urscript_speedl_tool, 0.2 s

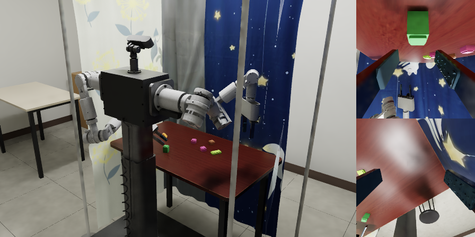R 380 657 1577, -1 100 -5, 18 -5 -98, 94. L -91 821 1828, 79 55 -25, 31 -1 95, 54. Camera 895, 0 34 94, 100 0 0

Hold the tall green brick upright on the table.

speedl(in_tool([0.000, 0.000, 0.000, 0.00, 0.00, 0.00]), a=5) # right
rq_move(0) # right
speedl(in_tool([0.050, 0.001, 0.038, -0.04, 0.03, -0.02]), a=5) # left
rq_move(111) # left
